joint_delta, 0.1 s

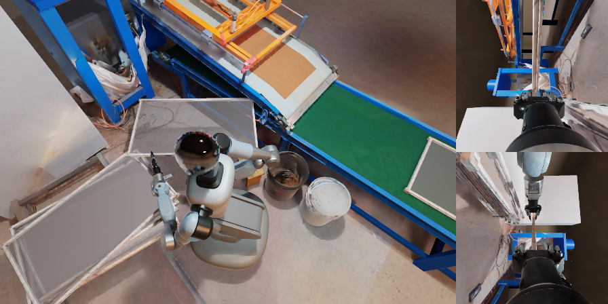R joints -118 77 21 115 -68 -28 42, 259 -305 532, 94 -34 -1, 1 -1 100, 63. L joints 30 -85 36 -69 63 -2 -12, 503 -301 526, 53 -85 0, 0 0 -100, 27. Camera -175 440 1947, 10 -51 -85, -98 -18 0

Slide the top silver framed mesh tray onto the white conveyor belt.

R519510521484522497501501 L500500500500500500500473
